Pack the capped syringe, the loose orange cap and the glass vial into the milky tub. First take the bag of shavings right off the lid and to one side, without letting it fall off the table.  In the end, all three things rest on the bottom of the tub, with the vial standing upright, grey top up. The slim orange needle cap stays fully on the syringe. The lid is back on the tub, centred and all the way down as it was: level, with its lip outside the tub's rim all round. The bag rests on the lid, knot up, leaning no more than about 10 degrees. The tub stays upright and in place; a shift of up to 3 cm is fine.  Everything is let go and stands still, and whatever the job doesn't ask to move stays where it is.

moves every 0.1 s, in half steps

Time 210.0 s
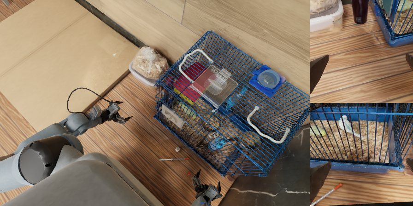C568 R566742254544557569583502445102e490667126 L462745341566561545555501417102e361658246

R499480488502502499490 L507494522502494499500
R500460477503506495491 L516486546502488499500
R500438462507508492478 L530474578505480496500
R498428456508510494483e484426460 L540464600505476493500
R499422450507510492473e487416457 L549458614507472492500
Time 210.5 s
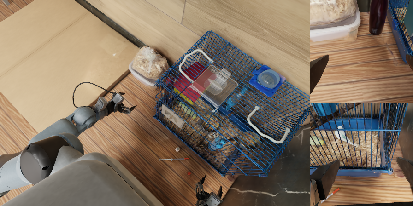C568 R566729246551551569580501440077e486657121 L467741358559558556568502427102e368668250

R496420452508508491481 L548456623508470494500
R496422452507510492474 L549458621505470493500
R497426451507510492482 L550458623507470492500
R499440463505508493482e496424478 L550458623507470492500
R498458468502506496490e508440481 L549460621505470493500e592566578
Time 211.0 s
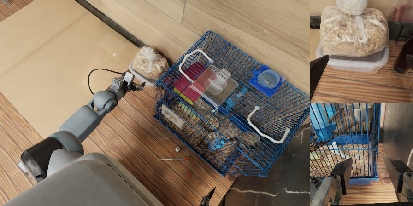C568 R566712236560543568575500434044e481638115 L477731389543553573586502449102e387688262

R496478488502502499494 L547460615505472493500e585550583
R499494496 L546466604506476495500
L534476575505482496500
Re515496493 L525486552502488496500
Re515496493 L511496527499494498500e513500530
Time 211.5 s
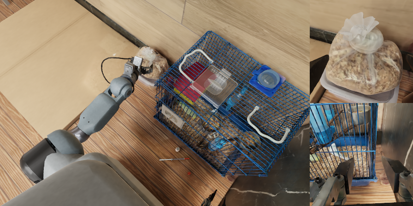C568 R566710235561542567574500433041e483634114 L485724409532549581593500464102e404697276

L505500509e496496518
hold
hold
hold
L508510517
L514520535
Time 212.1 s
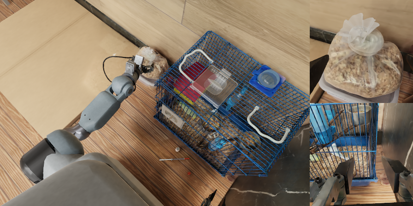C568 R566710235561542567574500433041e483634113 L487726411531549581593500464102e405696281

L523534556
L527542567e526492566
L526544566e526490566
L521540560
L516532543
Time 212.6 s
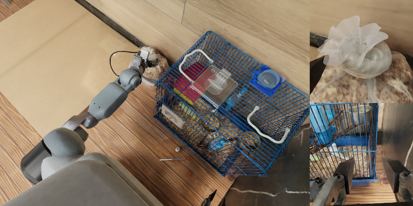C568 R566710235561542567574500433041e483634113 L493734426532549581593499464102e412695293

L510522535
L505512519501498502460
L501504507501500502460
L502500499500500500460e494496505
L500500500499500498460
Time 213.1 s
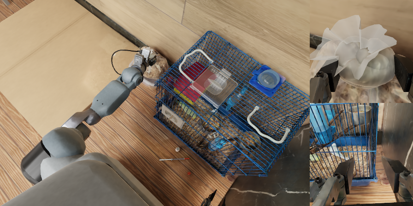C568 R566710235561542567574500433041e483634113 L494737429531549582594500465056e414695296

L501500502500500500460
L501500502500500500460
L500500500500500500460
L500500500500500500460
L500500500500500500460
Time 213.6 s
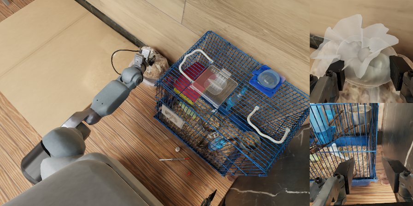C568 R566710235561542567574500433041e483634113 L494737429531549582594500465048e414694296

L500500500500500500460
hold
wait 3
L499474498
L496450498
L469440522503496498490
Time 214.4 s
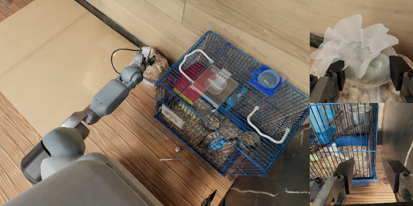C568 R566710235561542567574500433041e483634113 L493733428531550581593500464048e412694297

L439440548506492498490
L403466568503490500490e461472531
L391484578502488499490e460466536
L381494585501486502490
L383496584501486502490
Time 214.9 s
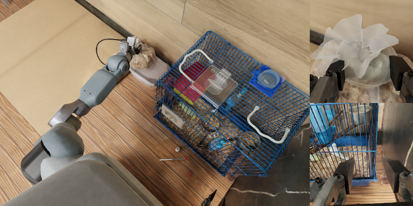C568 R566710235561542567574500433041e483634113 L473729442525550583596500472048e405688303

L384492586503486500490
L381492588502486499490
L381494585502486499490
L381494585503486500490
L400518570503488500490
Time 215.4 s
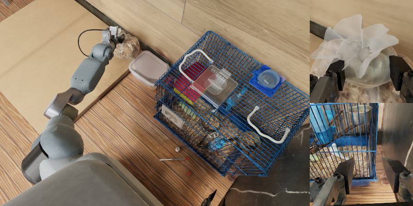C568 R566710235561542567574500433041e483634113 L442729464515549586598500483048e404681313

L419538558500490500490
L455572530497494500490
L477586516
L494580505
L499568498
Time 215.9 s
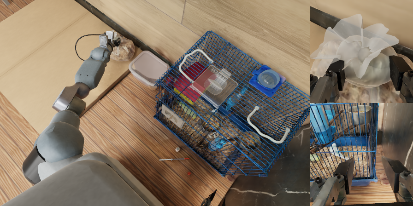C568 R566710235561542567574500433041e483634113 L435746470512550586599500486048e412679320

L497540502
L498528504
L501514504502498499540
L502504503502498499540
L503502500500500500540
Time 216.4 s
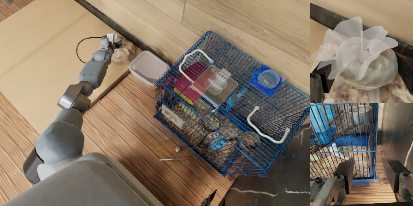C568 R566710235561542567574500433041e483634113 L434751470512548587599500487078e416678322

L502504499498500501521
L502502499500500500507
hold
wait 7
L497488477
L494476457
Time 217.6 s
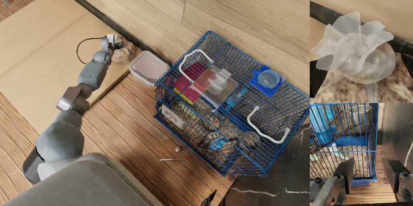C568 R566710235561542567574500433041e483634113 L434751467511549586599499487092e412680318

L492458428502502503500
L492440412504504505500
L500456393509510518500
L507472385516516530500
L517504382520522542487
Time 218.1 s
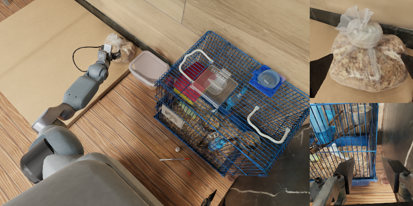C568 R566710235561542567574500433041e483634113 L431743444509543590597518482090e391684297

L521524387524524550487
L527540392522524551483
L527548395522524551490
L531548400522524551486
L535552402521524552490
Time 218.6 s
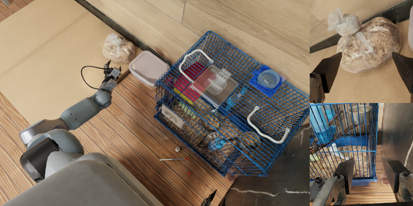C568 R566710235561542567574500433041e483634113 L437750419511526596572565474068e383683285

L550554408522524551489
L558556412523522553493
L574560419521520550500
L585558431520520548500
L594554442519518544500
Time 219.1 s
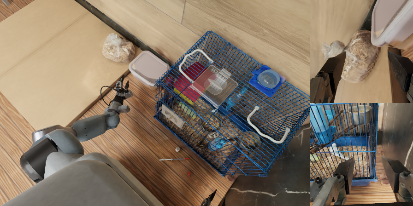C568 R566710235561542567574500433041e483634113 L455762399521512597530594481059e391688283

L596554448519518541500e570542499
L595550453518516539500
L586550458517514538500
L568534470512512529500
L547526479508508519500
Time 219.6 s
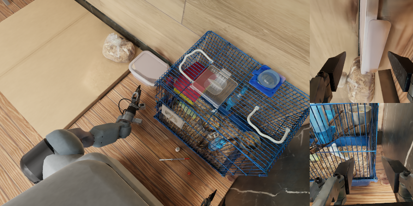C568 R566710235561542567574500433041e483634113 L476772388531507595499600493059e406696283

L519512492506504511500
L508504497
hold
hold
hold
L505508516
